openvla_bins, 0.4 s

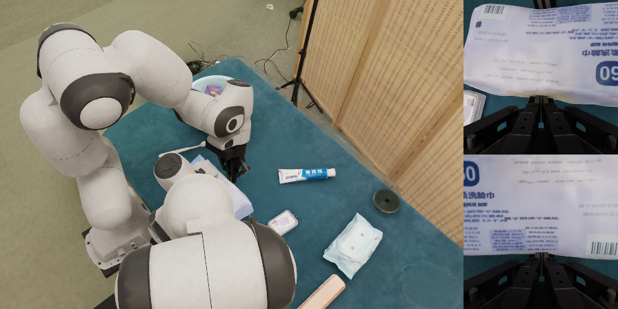R -91 159 1086, 16 41 90, 66 63 -41, 1. L 0 80 1130, -6 83 55, -71 -42 56, 1. Camera 1109, 0 -53 -85

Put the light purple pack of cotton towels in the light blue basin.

129 99 101 128 122 124 1 125 99 102 128 124 122 1
